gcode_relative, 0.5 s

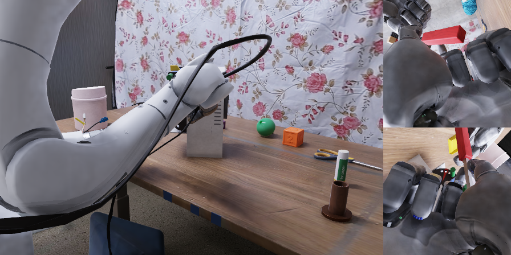R 358 -59 190, -18 78 -61, -96 -1 27, 5, tips -51 -161 225, -50 -171 224, -25 -142 131, -7 -151 124, 12 -154 121. L 345 -45 161, 14 -97 18, 96 9 -28, 34, tips -55 143 227, -55 187 227, -20 145 129, -1 149 124, 18 154 119. Camera -250 -674 394, 72 63 -28, 66 -75 0

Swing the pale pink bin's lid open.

T1 G91 G1 X14.3 Y-37.4 Z26.0 A-2.7 B1.2 C-2.8 S0.0
T2 G91 G1 X-7.6 Y77.3 Z-21.3 A3.6 B-2.7 C0.2 S43.2
T2 M100 (thumb) -1.2 -2.7 0.5
T2 M100 (index) -1.2 3.4 0.5
